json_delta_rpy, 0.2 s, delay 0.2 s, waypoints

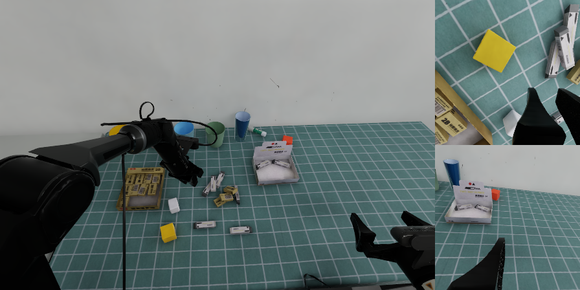R 177 -318 177, 93 -10 -35, -5 -99 15, 100. L 354 122 66, -4 -28 -96, -45 -85 27, 29. Camera 25 49 603, 66 -3 -75, -3 -100 1

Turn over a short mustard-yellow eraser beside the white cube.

{"right": {"position": {"x": 0.1, "y": 0.0, "z": 0.3}, "rotation": {"roll": -0.1, "pitch": 0.0, "yaw": 0.0}}, "left": {"position": {"x": -4.4, "y": -60.1, "z": 1.5}, "rotation": {"roll": -3.9, "pitch": 2.3, "yaw": -7.7}, "grip": 0.28}}
